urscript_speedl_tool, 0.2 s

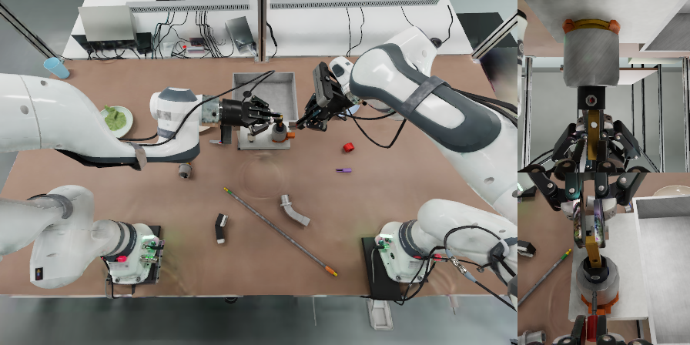R 132 602 392, -58 82 -4, -2 4 100, 11. L 53 566 394, 98 21 2, -2 0 100, 9. Camera 937, -1 94 35, 100 1 0

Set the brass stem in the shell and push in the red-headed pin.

speedl(in_tool([0.000, 0.000, 0.000, 0.00, 0.00, 0.00]), a=5) # right
rq_move(254) # right
speedl(in_tool([0.003, -0.002, -0.001, 0.00, 0.00, 0.00]), a=5) # left
rq_move(254) # left
